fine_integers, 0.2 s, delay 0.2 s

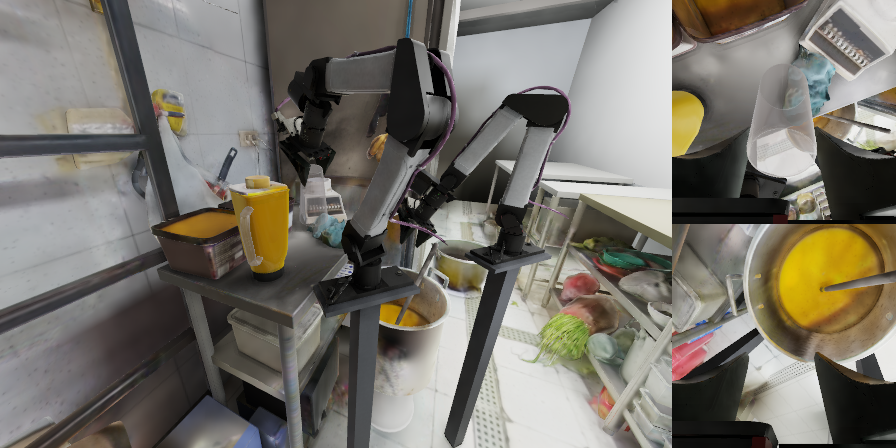R 210 -46 572, 37 33 -87, 3 -94 -35, 72. L 243 288 812, 56 10 -83, 46 -87 20, 66. Camera -411 456 929, 88 -32 -36, -34 -94 0
20972,-4645,57176,-27343,485,-5372,7174,24306,28845,81205,28455,7936,9109,6602

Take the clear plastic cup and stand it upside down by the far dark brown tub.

21987,-8779,49669,-29830,-8629,-3430,6666,27421,33347,75851,31121,4780,5298,2531
